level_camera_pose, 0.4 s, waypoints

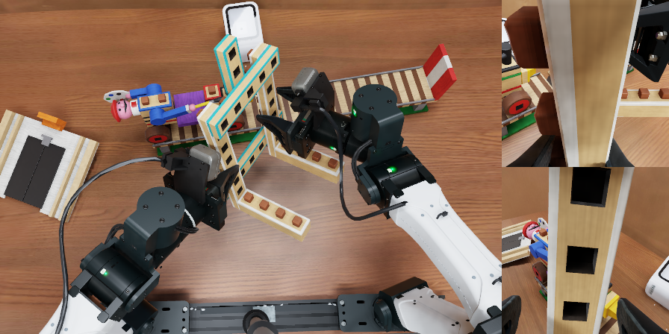R 41 629 313, -83 25 50, 53 6 85, 57. L -34 646 209, 56 37 74, 83 -27 -49, 27. Camera 910, 1 95 31, 100 -1 0
R510657328417525550553506585057 L491661302556537574583473451027

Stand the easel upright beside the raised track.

R511661328418528550554506584058 L491658302557532576582472450000
